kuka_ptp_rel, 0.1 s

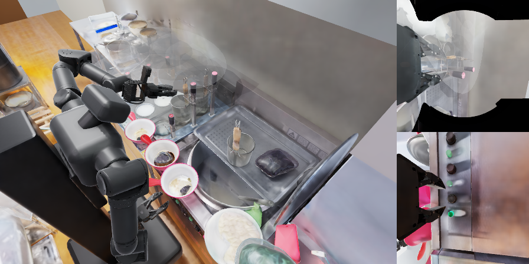R joints 19 -20 59 -53 -155 65 84, 154 -125 -68, 100 1 2, -1 100 1, 59. L joints 64 101 54 -149 101 -4 59, 476 191 307, 92 -12 -37, -9 -99 9, 46. Camera -37 -647 1078, 42 51 -76, 77 -64 0

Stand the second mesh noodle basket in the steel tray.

R: GRIP(59.6)
L: PTP_REL {A1 0.10, A2 0.15, A3 -0.05, A4 0.29, A5 -0.03, A6 -0.07, A7 -0.10}
L: GRIP(46.1)
